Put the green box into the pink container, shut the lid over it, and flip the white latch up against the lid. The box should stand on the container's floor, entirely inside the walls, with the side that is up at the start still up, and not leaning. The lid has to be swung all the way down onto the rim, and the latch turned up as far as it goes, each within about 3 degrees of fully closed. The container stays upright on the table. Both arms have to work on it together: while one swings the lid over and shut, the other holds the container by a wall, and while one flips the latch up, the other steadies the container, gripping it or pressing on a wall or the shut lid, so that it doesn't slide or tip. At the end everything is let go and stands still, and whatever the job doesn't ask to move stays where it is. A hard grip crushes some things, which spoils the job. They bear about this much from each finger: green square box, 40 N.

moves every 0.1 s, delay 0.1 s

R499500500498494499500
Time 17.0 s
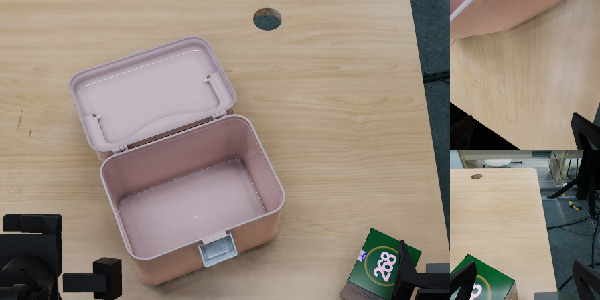C563 R563710326499535594600501500089e559701167 L439711321498583556500556417090e381685202

R496498500496487497500
R496498500495483495500
R501496500495482494500
R499495501495481495500
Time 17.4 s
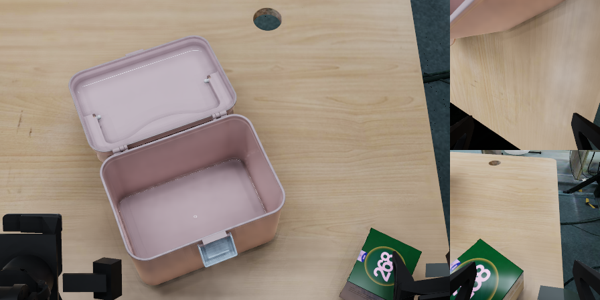C563 R561712324484541590598499518089e570700168 L439711321498583556500556417090e381685202

R498494502495481495500
R498495502495481495500
R499496501495481495500
R499497501495481495500
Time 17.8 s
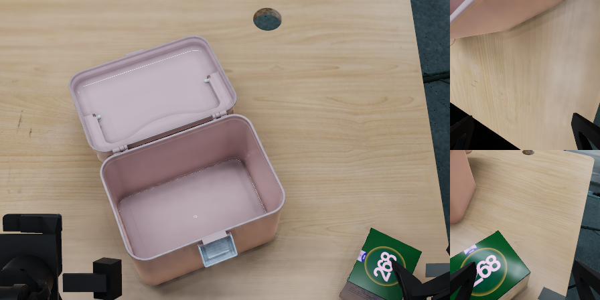C563 R558711324463549579590496544089e591698174 L439711321498583556500556417090e381685202

R500498501494481494500
R499498502494481494500
R500497502495481494500
R498497501495481495500
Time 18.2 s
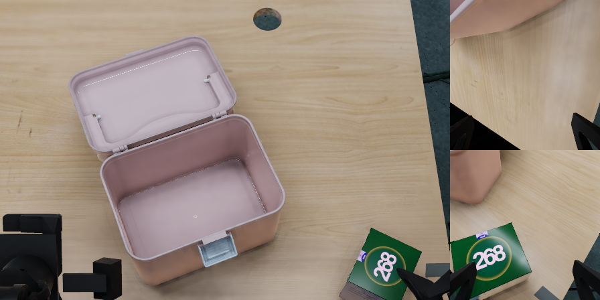C563 R558710324448558563575495566089e611692185 L439711321498583556500556417090e381685202

R499497501495481495500
R499497502495481495500
R500496503495481495500
R500495504496481495500
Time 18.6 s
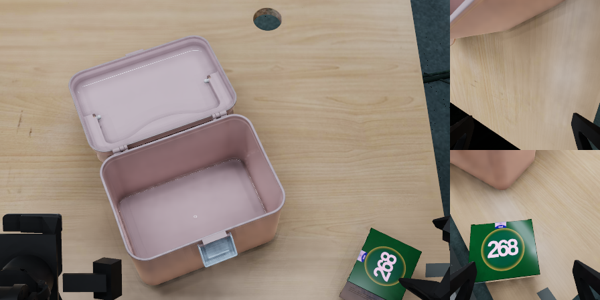C563 R556710322437566542554498584089e626684198 L439711321498583556500556417090e381685202

R500494505498481495500
R500494506499481495500
R500494507500481496500
R500494508501481496500
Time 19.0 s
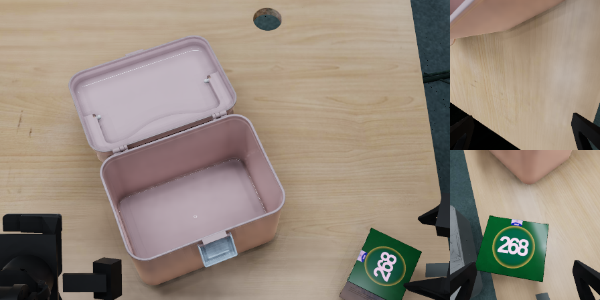C563 R555710322432570520528500596089e635677212 L439711321498583556500556417090e381685202

R500493509502481496500
R499494509502481497500
R499493509502481497500
R499494509502481497500
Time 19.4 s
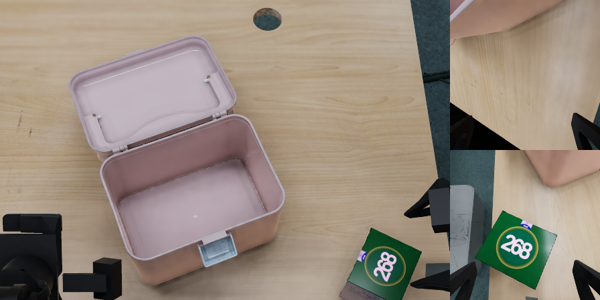C563 R554709323432573501500499600089e637673225 L439711321498583556500556417090e381685202

R498493509503480498500
R497493510503481498500
R496494509502481498500
R493494508502480498500e495492535
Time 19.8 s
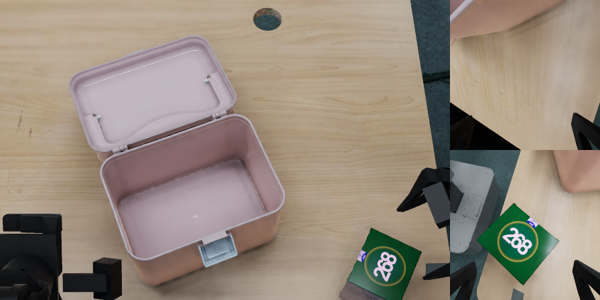C563 R554708324437576483473498596089e636671236 L439711321498583556500556417090e381685202

R493494509502480498500e497488535
R496493508502479497500
R498491510503478498500
R495492512503480499500e494486535
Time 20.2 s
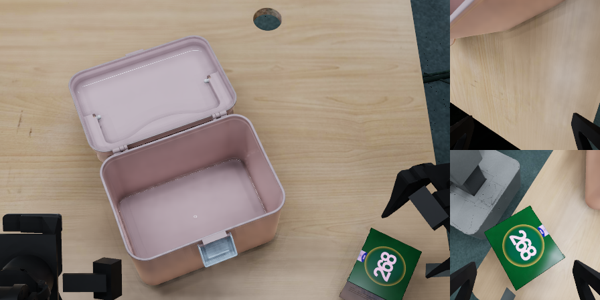C563 R553708325447578467446499584089e633669247 L439711321498583556500556417090e381685202

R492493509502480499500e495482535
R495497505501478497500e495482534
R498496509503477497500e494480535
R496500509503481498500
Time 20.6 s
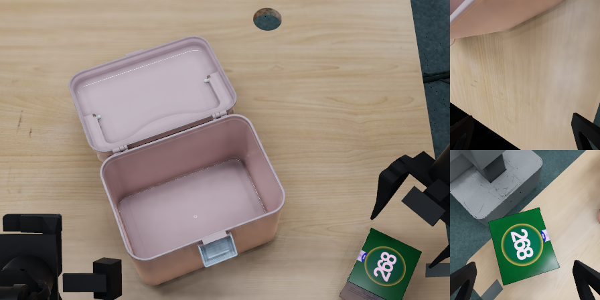C563 R552709326459579455426500568089e631665258 L439711321498583556500556417090e381685202

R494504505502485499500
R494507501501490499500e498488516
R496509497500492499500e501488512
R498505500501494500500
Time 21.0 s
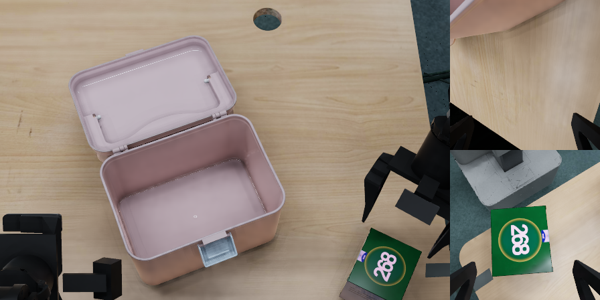C563 R550711326470581449414501552089e629660266 L439711321498583556500556417090e381685202

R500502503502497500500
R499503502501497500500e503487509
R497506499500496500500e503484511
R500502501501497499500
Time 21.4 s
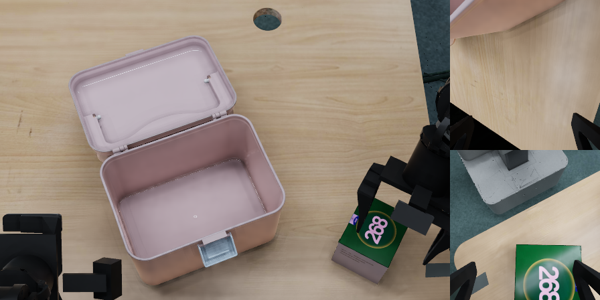C563 R549715325473581448412501547089e629658268 L439711321498583556500556417090e381685202

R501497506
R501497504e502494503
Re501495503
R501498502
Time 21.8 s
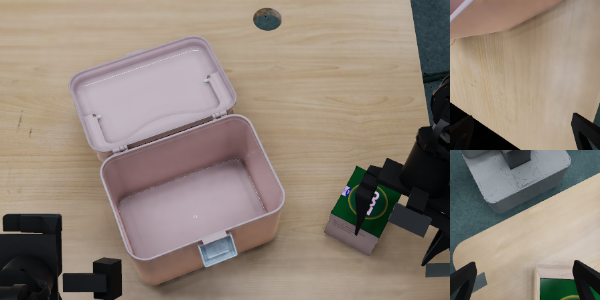C563 R549715326474582448411500546089e630655270 L439711321498583556500556417090e381685202

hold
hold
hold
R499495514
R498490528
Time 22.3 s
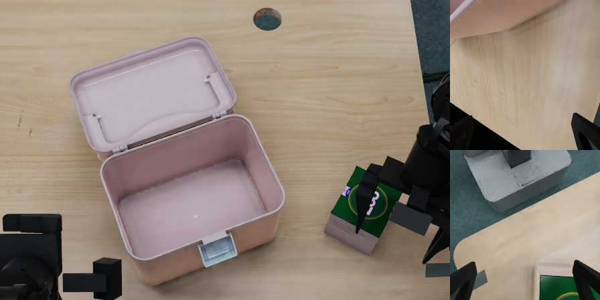C563 R550715326474582448411500546089e629654271 L439711321498583556500556417090e381685202

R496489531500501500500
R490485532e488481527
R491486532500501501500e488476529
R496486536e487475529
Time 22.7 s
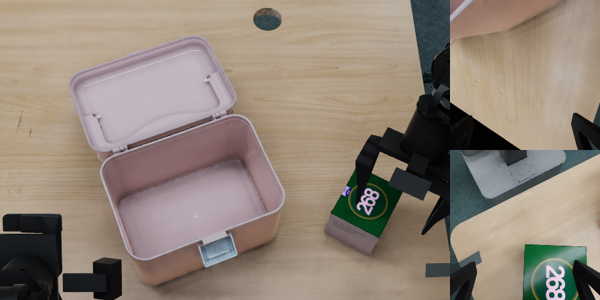C563 R549712336473581447411501547089e625652277 L439711321498583556500556417090e381685202

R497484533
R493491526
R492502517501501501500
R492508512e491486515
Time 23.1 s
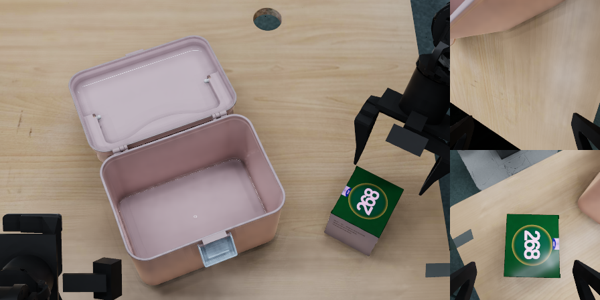C563 R549707348472582450413499549089e622645285 L439711321498583556500556417090e381685202

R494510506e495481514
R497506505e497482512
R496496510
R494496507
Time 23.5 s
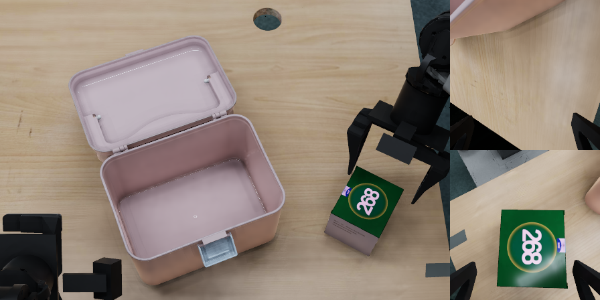C563 R548713348473581448413502549089e620642288 L439711321498583556500556417090e381685202

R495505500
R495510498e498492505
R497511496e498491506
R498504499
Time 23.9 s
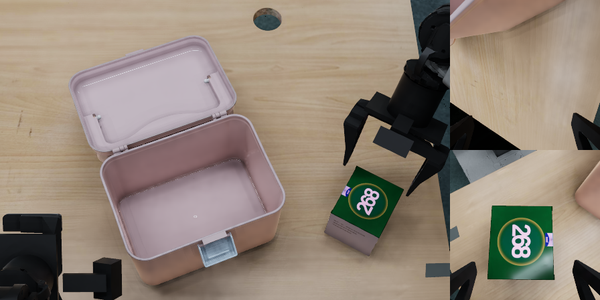C563 R547715348472581449413501549089e619640289 L439711321498583556500556417090e381685202

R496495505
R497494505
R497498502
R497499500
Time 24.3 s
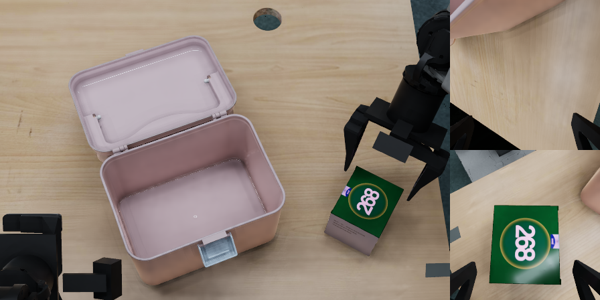C563 R547715349473582449413501549089e619639290 L439711321498583556500556417090e381685202

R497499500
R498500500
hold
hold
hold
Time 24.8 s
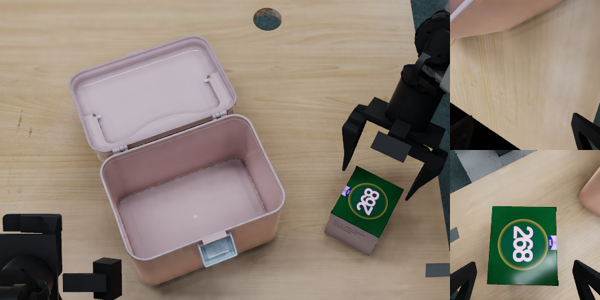C563 R547715349472581449413501548089e619639290 L439711321498583556500556417090e381685202

hold
R498503496500501500500
R496505492500502500500
R498509491
R498512491
R501516492
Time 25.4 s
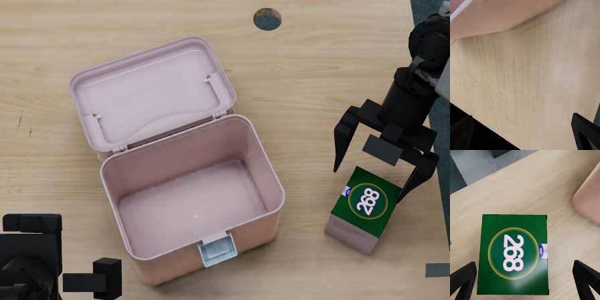C563 R543716348470582450413499550089e619640290 L439711321498583556500556417090e381685202

R501517492
R500517492
R499517492
R501511494
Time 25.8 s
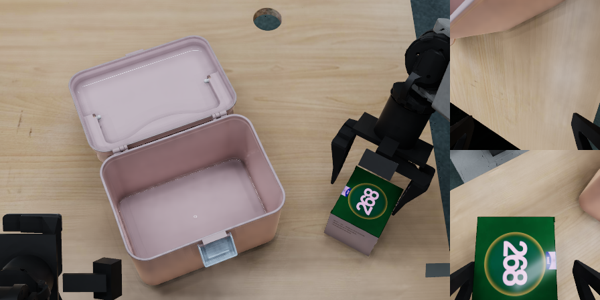C563 R543721345470582451414499550089e619642289 L439711321498583556500556417090e381685202

R501505497
R501501500500500499495
R501501500500500499495
R501500500500500499492
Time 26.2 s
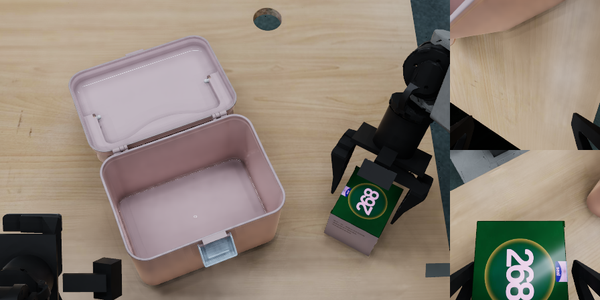C563 R543724344470581450414500550086e619643288 L439711321498583556500556417090e381685202

R501501500500500499492
R501501500500500499492
R500501499500500500492
R500500500500500500492
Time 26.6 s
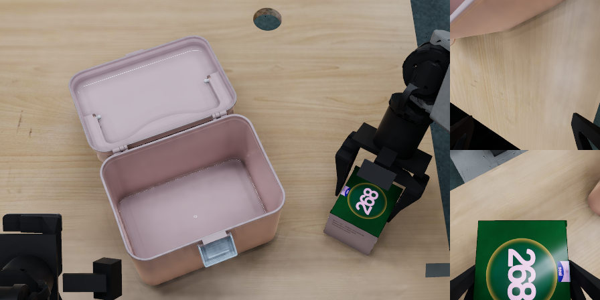C563 R544724344471581450414500550074e619643288 L439711321498583556500556417090e381685202

R500500500500500500492
R500499501500500500492
R500500500500500500492
R500500500500500500492
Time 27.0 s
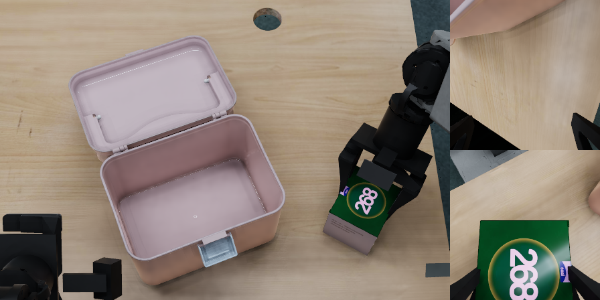C563 R543724344471581450414500550066e619643288 L439711321498583556500556417090e381685202

R500500500500500500495
R500500500500500500495
R500500500500500500506
hold
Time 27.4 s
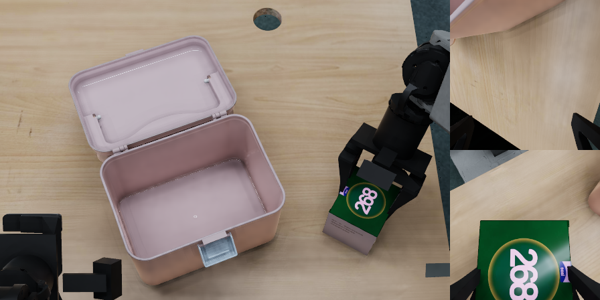C563 R543724344471581450414500550066e619643288 L439711321498583556500556417090e381685202

hold
hold
R500481500500502500500 L499499509499500494495
R500462500500504500500 L498499517498501487495
R500445501501507501500 L495499525497500483492
